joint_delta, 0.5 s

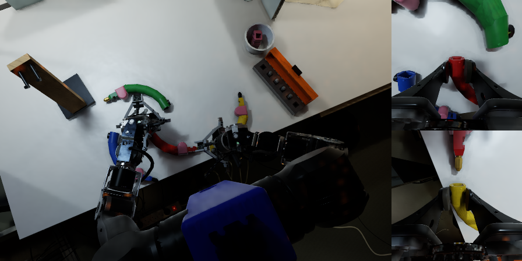R joints 3 31 -51 96 13 23 -55, 149 -83 25, 8 25 -96, 96 -29 0, 30. L joints -23 -13 43 67 -30 15 59, 319 92 21, 26 -8 -96, -29 -96 0, 30. Camera 93 12 919, 14 -6 -99, -41 -91 0

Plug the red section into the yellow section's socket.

R505490496490490500506470 L500500500499500500500470
